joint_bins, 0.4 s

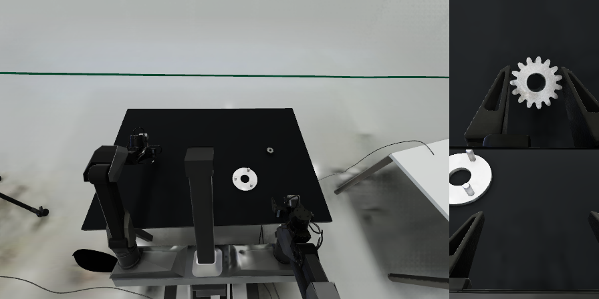R joints -1 1 -1 0 -2 0, 144 -339 133, 89 -3 -45, -3 -100 2, 94. L joints -1 94 -55 -15 0 -1, 451 332 67, 64 1 -77, 1 -100 -1, 42. Camera -128 -49 930, 56 -3 -82, -3 -100 2

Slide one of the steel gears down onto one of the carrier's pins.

128 128 128 128 128 128 255 100 125 136 125 142 131 78
